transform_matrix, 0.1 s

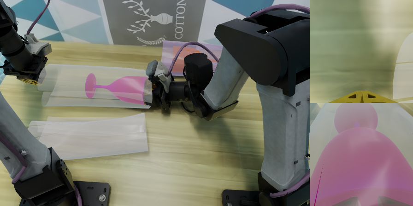R 293 78 35, 15 96 -25, 99 -15 0, 16. L 307 391 49, 0 0 -100, -7 -100 0, 0. Camera -82 1 551, 54 6 -84, 6 -100 -3
right matrix: 0.039 0.988 0.148 0.293 0.247 -0.153 0.957 0.078 0.968 -0.001 -0.250 0.035; gripper: 0.016
left matrix: 0.998 -0.066 0.002 0.307 -0.066 -0.998 0.001 0.391 0.001 -0.001 -1.000 0.049; gripper: 0.000

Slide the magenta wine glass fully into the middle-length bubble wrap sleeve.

right matrix: 0.046 0.986 0.158 0.294 0.246 -0.164 0.955 0.081 0.968 -0.005 -0.250 0.034; gripper: 0.015
left matrix: 0.998 -0.066 0.002 0.307 -0.066 -0.998 0.000 0.391 0.002 0.000 -1.000 0.049
